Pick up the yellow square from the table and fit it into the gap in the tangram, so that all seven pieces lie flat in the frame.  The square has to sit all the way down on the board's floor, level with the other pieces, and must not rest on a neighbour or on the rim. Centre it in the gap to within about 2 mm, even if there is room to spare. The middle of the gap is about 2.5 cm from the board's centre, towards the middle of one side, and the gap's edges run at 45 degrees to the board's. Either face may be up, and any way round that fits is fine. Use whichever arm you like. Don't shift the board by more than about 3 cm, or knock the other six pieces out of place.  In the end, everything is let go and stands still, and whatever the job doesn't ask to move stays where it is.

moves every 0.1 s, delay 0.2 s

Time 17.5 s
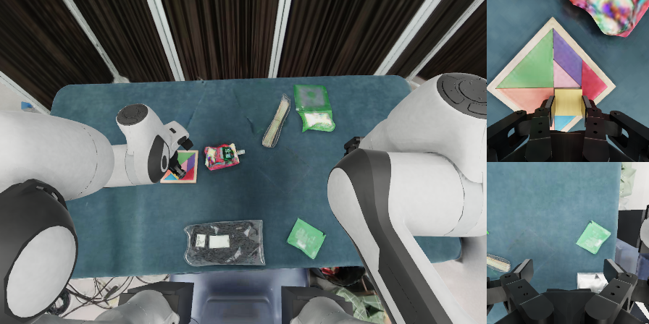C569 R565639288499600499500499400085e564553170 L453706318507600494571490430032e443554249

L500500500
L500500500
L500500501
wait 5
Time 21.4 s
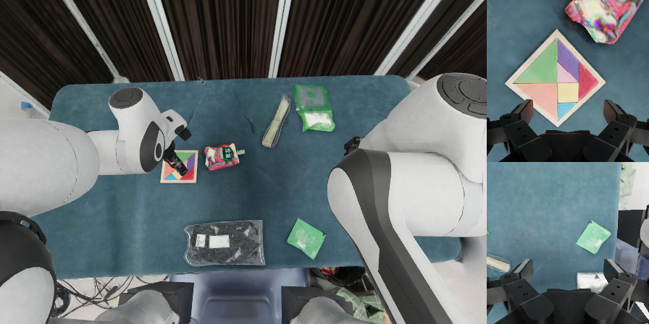C569 R565639288499600499500499400085e564553170 L454694319506599492571490430085e443550241

L500497498
hold
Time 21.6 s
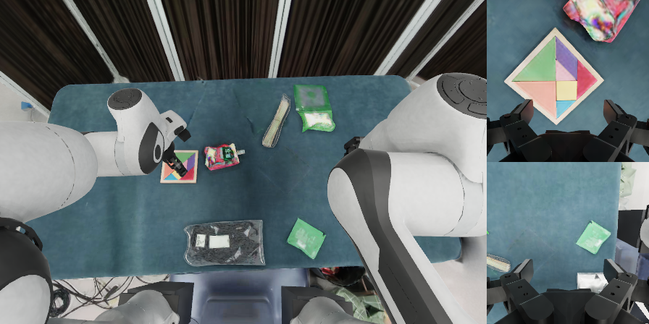C569 R565639288499600499500499400085e564553170 L454693319506600493571490430085e443550239

hold
L500503501
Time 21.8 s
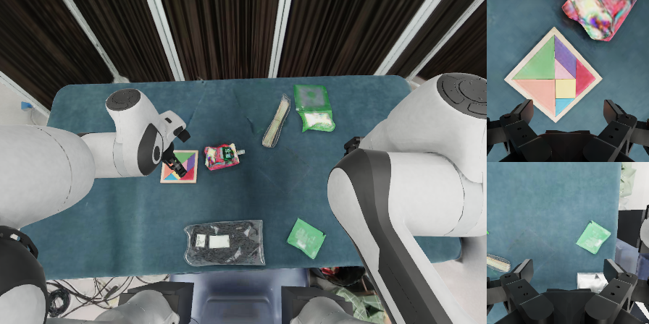C569 R565639288499600499500499400085e564553170 L453692318506600493571490430085e443549238

L500503501
L500503501
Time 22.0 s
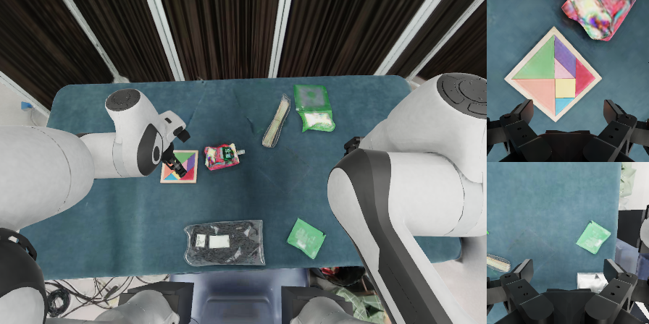C569 R565639288499600499500499400085e564553170 L453693318506600493571490430085e443549238

L500502502
L500502502
L500502502
L500502502
L500502502
L500502502
L500502502
L500502502
L500502502
L500501503
L500500503
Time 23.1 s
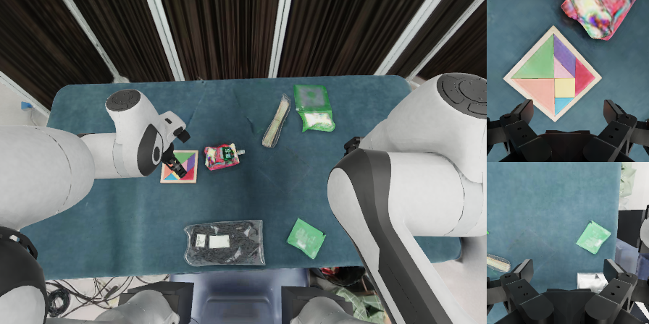C569 R565639288499600499500499400085e564553170 L453693318506600493571490430085e443549238

L500500503
hold
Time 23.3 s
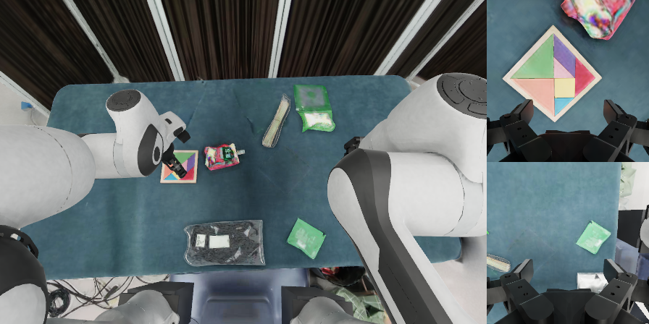C569 R565639288499600499500499400085e564553170 L453693318506600492571490430085e443549239

hold
hold
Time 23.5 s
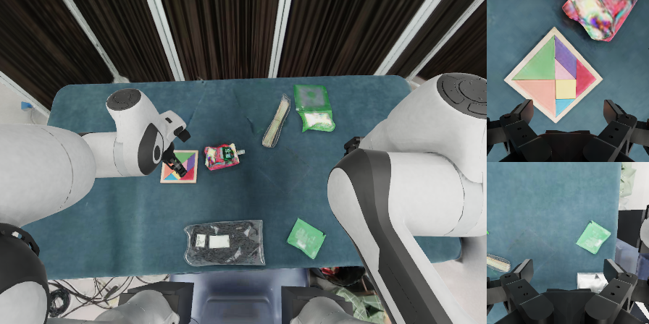C569 R565639288499600499500499400085e564553170 L454693318506600493571490430085e443550239

done
